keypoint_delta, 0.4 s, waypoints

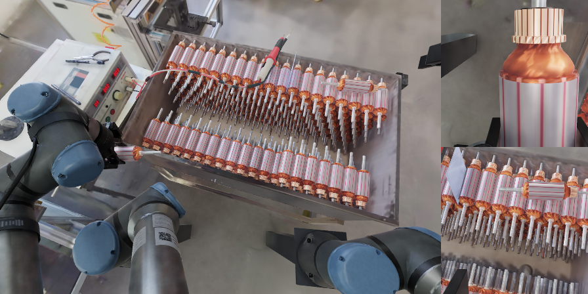R 389 309 261, 6 86 51, 99 -1 -11, 88. L -337 603 199, 1 100 0, -3 0 100, 48. Camera 793, -4 94 34, 100 4 0

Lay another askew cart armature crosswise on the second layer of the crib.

L343494495506500458495499539
